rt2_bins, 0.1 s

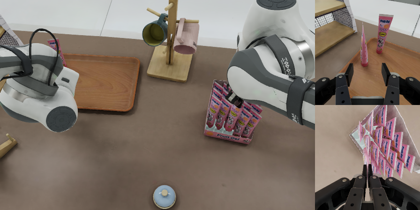R 494 -167 190, 3 -2 -100, 75 -66 4, 5. L 576 437 115, 73 48 -50, 55 -83 1, 58. Camera 2 2 851, 57 7 -82, 12 -99 -1

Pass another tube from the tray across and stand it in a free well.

0 128 128 128 128 128 128 254 129 131 126 128 128 129 85
